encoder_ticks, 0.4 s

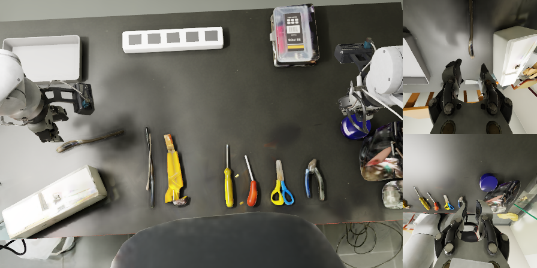R joints 58 -51 -77 -99 50 17 50, 400 -347 165, 0 0 -100, 3 -100 0, 20. L joints -35 -46 59 -87 8 -47 -41, 401 340 117, -13 -3 -99, -97 -20 14, 40. Camera 199 5 969, 20 -1 -98, -6 -100 0
2706,1470,1172,917,2617,2237,2617,20,1650,1527,2716,1054,2136,1515,1585,40

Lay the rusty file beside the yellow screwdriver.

2706,1470,1172,917,2617,2237,2617,21,1768,1497,2696,1111,2202,1556,1658,39
